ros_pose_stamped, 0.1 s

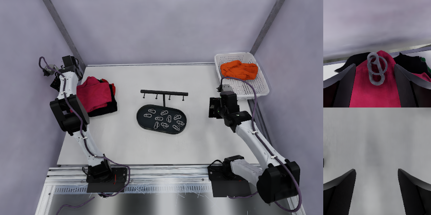R 286 -264 144, 73 -1 -69, 0 -100 1, 60. L 427 561 161, 11 79 -60, 99 -15 -3, 56. Camera -177 13 955, 52 1 -86, -1 -100 -2
right_pose: {position: {x: 0.2859, y: -0.2644, z: 0.1439}, orientation: {x: 0.919, y: 0.002, z: 0.395, w: 0.005}}
right_gripper: {position: 0.0596}
left_pose: {position: {x: 0.4272, y: 0.5607, z: 0.1613}, orientation: {x: -0.684, y: -0.577, z: -0.332, w: 0.300}}
left_gripper: {position: 0.0556}

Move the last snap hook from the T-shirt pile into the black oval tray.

right_pose: {position: {x: 0.2857, y: -0.2642, z: 0.1436}, orientation: {x: 0.919, y: 0.003, z: 0.395, w: 0.005}}
right_gripper: {position: 0.0603}
left_gripper: {position: 0.0428}
